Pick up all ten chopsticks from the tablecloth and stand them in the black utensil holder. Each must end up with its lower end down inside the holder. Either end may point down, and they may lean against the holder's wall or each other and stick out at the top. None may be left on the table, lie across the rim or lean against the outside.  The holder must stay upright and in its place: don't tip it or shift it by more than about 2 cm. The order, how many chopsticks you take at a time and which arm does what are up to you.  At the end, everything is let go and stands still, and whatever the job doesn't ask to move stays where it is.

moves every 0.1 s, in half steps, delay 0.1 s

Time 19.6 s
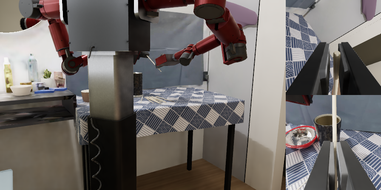C511 R522523612441535573578500563003e596483502 L509506635588514545536418455005e401521559

L500500500500500500495
hold
hold
hold
R500500500502500501527 L500500500500500500505
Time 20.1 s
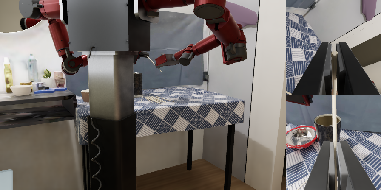C511 R522523612441535573578500563003e596483502 L509506635588514545536418456004e401521559

R500500500502500501527
R500500500500500500512
hold
hold
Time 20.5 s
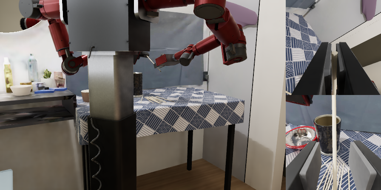C511 R523523612441534573578500563030e596484502 L509506635588514545536418455004e401521560

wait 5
L491490511511502511500
L482480523523504522500
L478472528527506524500
L477472530526506526500
